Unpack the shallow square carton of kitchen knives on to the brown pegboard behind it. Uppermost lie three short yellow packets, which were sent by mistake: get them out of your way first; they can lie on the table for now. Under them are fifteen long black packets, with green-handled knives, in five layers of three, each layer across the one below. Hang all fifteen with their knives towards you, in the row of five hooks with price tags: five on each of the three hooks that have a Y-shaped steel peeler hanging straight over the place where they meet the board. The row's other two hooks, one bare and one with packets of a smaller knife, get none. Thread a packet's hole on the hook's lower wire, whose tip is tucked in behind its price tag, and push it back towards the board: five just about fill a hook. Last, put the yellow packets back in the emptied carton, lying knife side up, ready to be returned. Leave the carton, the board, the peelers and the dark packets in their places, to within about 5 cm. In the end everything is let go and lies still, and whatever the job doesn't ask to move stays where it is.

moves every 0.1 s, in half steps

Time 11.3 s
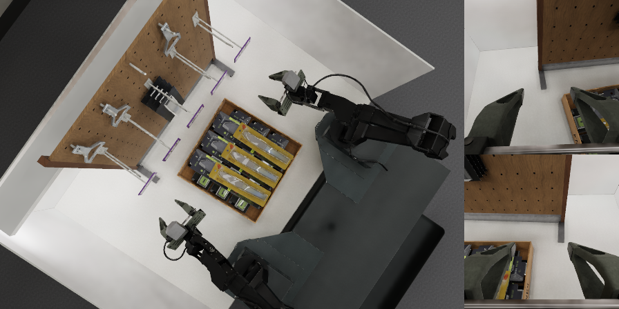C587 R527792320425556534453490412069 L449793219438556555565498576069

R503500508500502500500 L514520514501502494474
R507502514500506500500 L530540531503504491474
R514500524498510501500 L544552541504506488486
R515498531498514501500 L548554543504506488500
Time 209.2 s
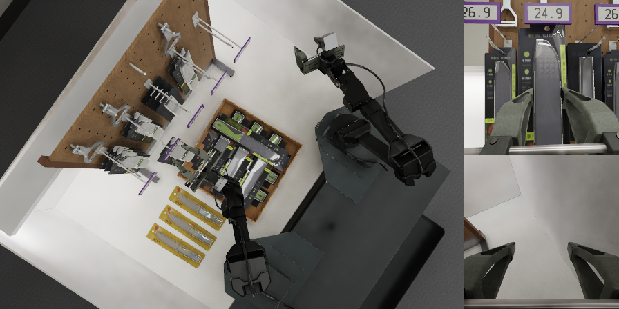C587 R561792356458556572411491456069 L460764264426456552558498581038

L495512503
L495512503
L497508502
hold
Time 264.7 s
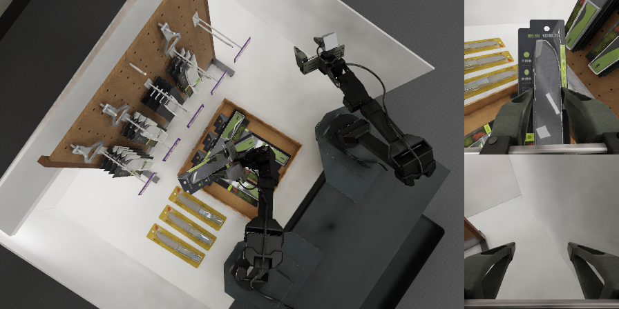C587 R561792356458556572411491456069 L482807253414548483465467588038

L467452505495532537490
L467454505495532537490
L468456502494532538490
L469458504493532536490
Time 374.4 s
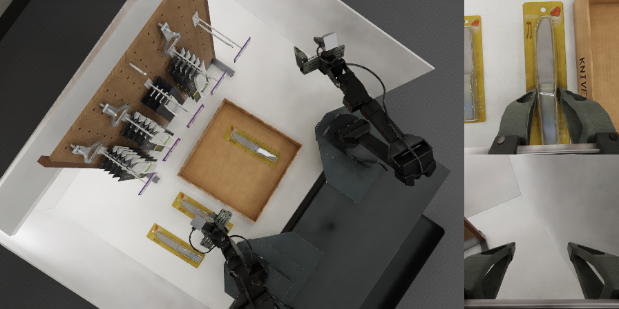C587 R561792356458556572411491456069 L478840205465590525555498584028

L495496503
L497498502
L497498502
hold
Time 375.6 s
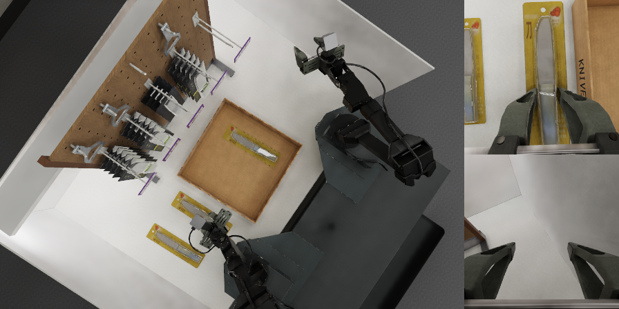C587 R561792356458556572411491456069 L477839206465590525555498584028

L503480529502500503490
L518478553
L531478568504502499490
L536480572
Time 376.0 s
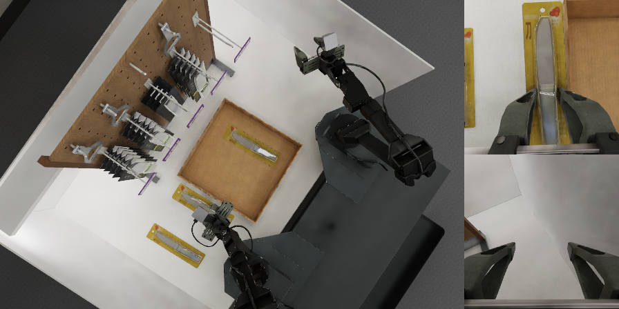C587 R561792356458556572411491456069 L480835215463589527554497584028

L541488569
L545494568496500498490
L551496570495500496490
L537500545
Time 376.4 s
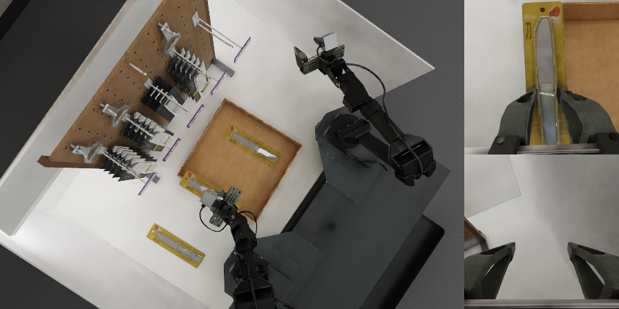C587 R561792356458556572411491456069 L487833227464590527554496584028

L538502542494500499490
L541502552
L554504563493502500490
L540504543
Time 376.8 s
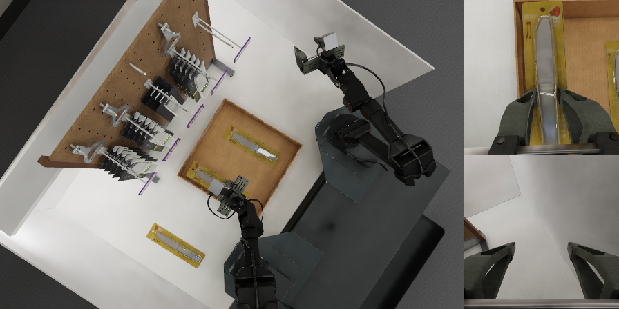C587 R561792356458556572411491456069 L494833236464590524554499584028

L540506543
L543506551496498501490
L556508563
L543506543
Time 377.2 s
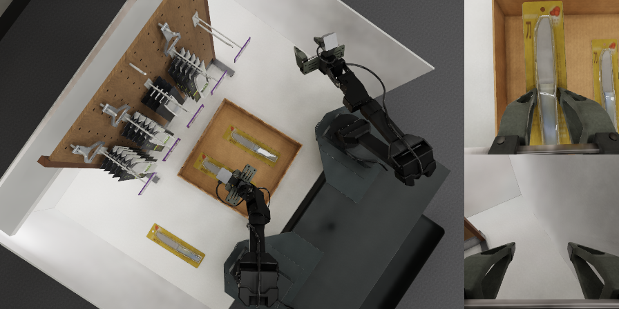C587 R561792356458556572411491456069 L500834244464591522552500585028

L542508542497502499490
L546510548
L556512556
L558528551
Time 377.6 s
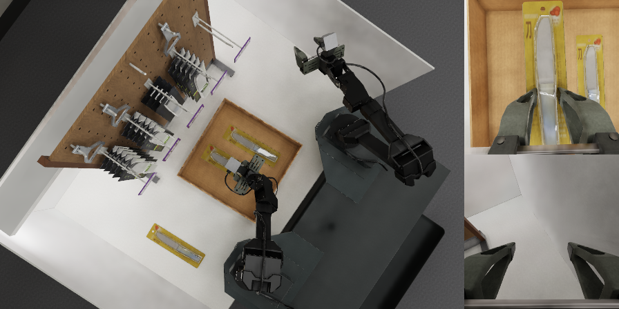C587 R561792356458556572411491456069 L508836253464591521552501585028

L548544543
L529556526
L518558512
L508548504
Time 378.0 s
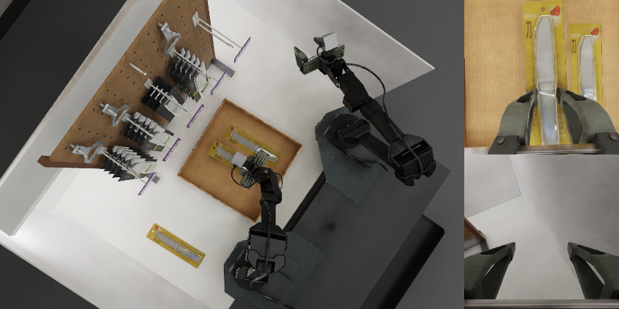C587 R561792356458556572411491456069 L512846256464591520551501586028

L507540503
L506534501
L507528500
L507522500
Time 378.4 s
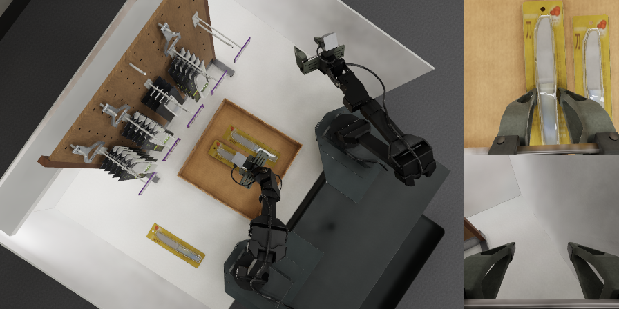C587 R561792356458556572411491456069 L512852256464591521552501586028

L506516501
L507516500
L506514501
L506516501
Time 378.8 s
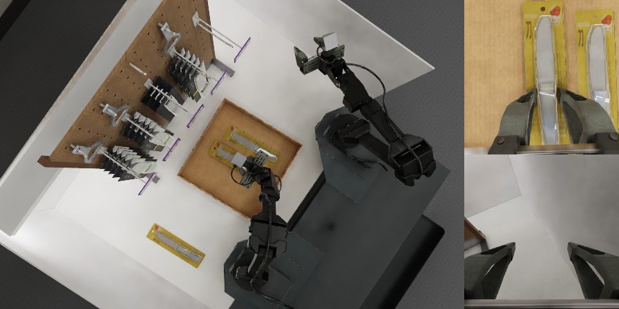C587 R561792356458556572411491456069 L512855256464591521552501585028

L507514503
L507508503
L506502498
L506500498
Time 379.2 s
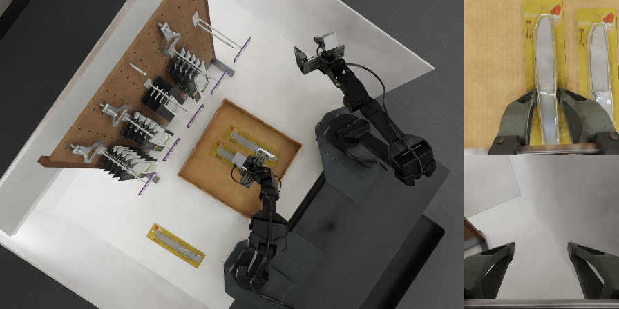C587 R561792356458556572411491456069 L512856257464591521552501585028

L506500498
L506500498
L506500498
L506500498
L503500498
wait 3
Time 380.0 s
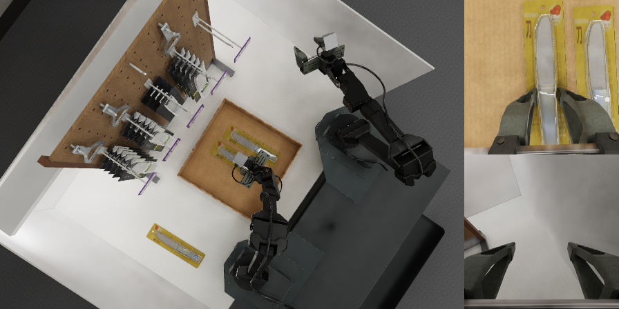C587 R561792356458556572411491456069 L513856257464591521553501585028

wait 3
L499500498498500501515
L499500498498498501515
L500500500498500501513
hold
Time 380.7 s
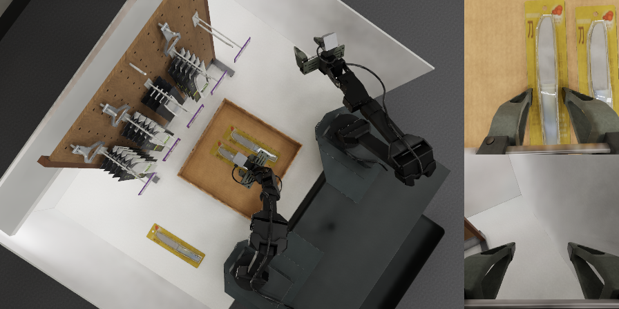C587 R561792356458556572411491456069 L513856256464591521553502585042

hold
hold
hold
L502476503
L502454503
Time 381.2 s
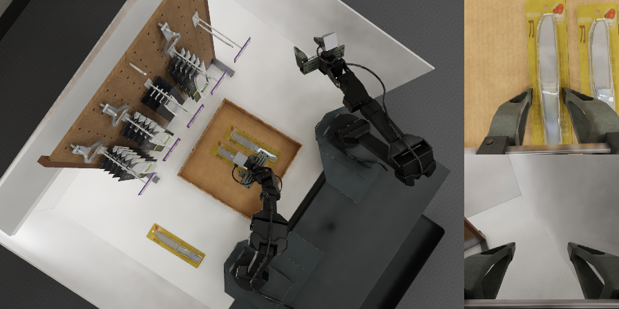C587 R561792356458556572411491456069 L513855256463591519553504585042

L494426502
L487410499
L463426481
L442448464503494498500
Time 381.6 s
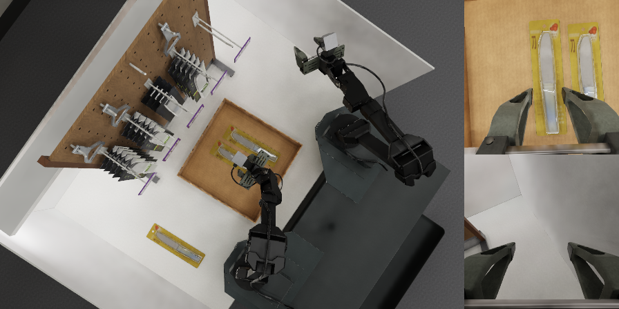C587 R561792356458556572411491456069 L510843255464591521554503584042

L427462455503492498500
L428470449
L431476447
L432480444
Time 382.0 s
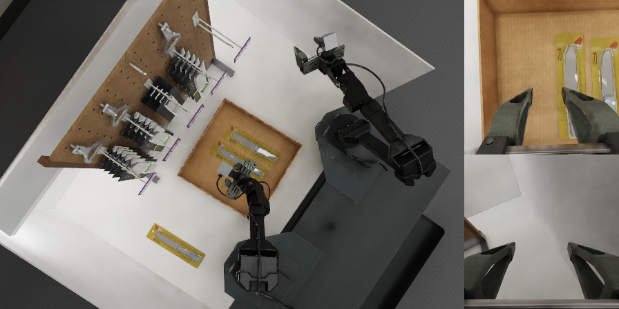C587 R561792356458556572411491456069 L498839246464591520553502585042

L454486463
L456490459
L452492450501500502500
L439490437
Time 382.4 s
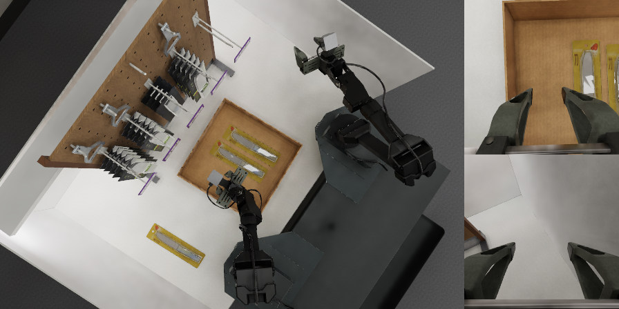C587 R561792356458556572411491456069 L490837239464591521553502585042

L456494455
L461498452503498501500
L461500444
L448500432
